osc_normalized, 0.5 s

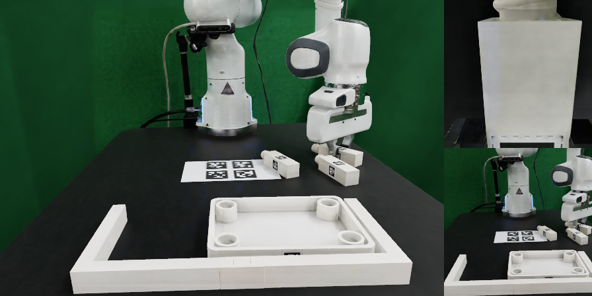R 273 238 29, 0 -1 -100, -53 85 0, 30. Camera 1021 -97 274, -95 7 -29, 9 100 -2

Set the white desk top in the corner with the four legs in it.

[0.003, 0.000, 0.146, 0.005, -0.001, -0.001, 0.51]
